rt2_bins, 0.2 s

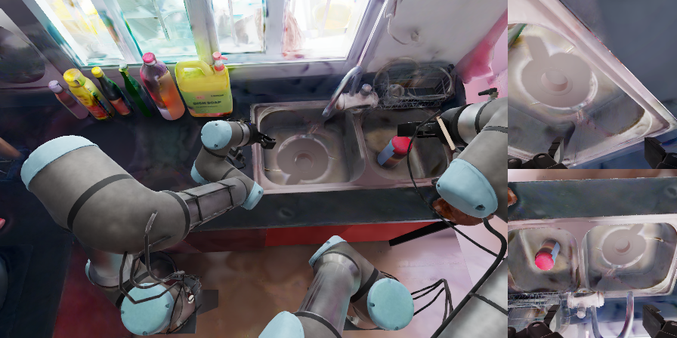R 373 -360 412, 46 2 -89, 1 100 3, 87. L 560 -9 107, 46 -46 -76, 68 73 -3, 87. Camera 38 22 987, 40 1 -92, -2 -100 -2

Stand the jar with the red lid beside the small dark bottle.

0 128 128 128 128 128 128 1 122 84 121 125 127 120 0
